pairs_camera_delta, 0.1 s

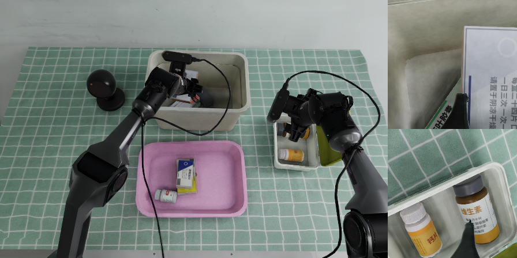R 286 -31 801, 4 7 100, 38 -92 5, 57. L -31 -139 892, 19 -11 97, 96 20 -17, 56. Camera 862, 0 -46 -89

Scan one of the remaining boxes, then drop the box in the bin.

R: position x=+0 y=+0 z=+0 rotation rx=+0.0 ry=-0.1 rz=+0.0 grip=-1 | L: position x=-3 y=+19 z=+32 rotation rx=-4.4 ry=-2.3 rz=+4.6 grip=-5
